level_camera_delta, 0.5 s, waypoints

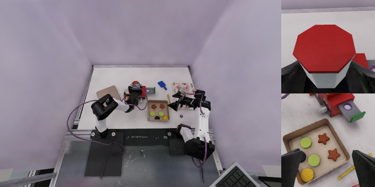R 235 722 370, -81 34 47, 50 0 87, 82. L -37 807 548, 2 3 100, 100 1 -2, 63. Camera 945, 1 86 51, 100 -1 0

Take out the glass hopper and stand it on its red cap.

R500500500500500500501 L499501482498500500480
